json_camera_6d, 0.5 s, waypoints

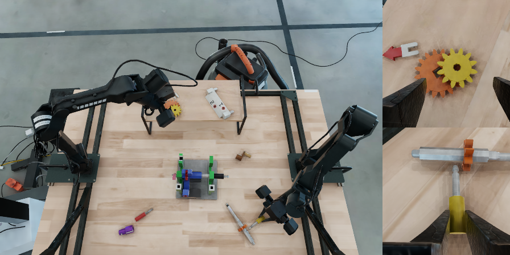R 275 348 950, -56 66 50, -56 -75 36, 14. L -91 -80 958, 45 14 88, 43 83 -35, 64. Camera 1042, -2 -43 -90
{"right": {"position": [0.275, 0.348, 0.950], "rotation": [-0.608, 0.073, -0.790, -0.559, -0.746, 0.361], "gripper": 0.014}, "left": {"position": [-0.091, -0.080, 0.958], "rotation": [0.784, -0.537, -0.311, 0.428, 0.831, -0.354], "gripper": 0.064}}

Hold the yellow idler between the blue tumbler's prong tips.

{"right": {"position": [0.274, 0.341, 0.936], "rotation": [-0.605, 0.062, -0.794, -0.557, -0.745, 0.367], "gripper": 0.004}, "left": {"position": [-0.091, -0.080, 0.957], "rotation": [0.782, -0.542, -0.309, 0.432, 0.828, -0.357], "gripper": 0.064}}
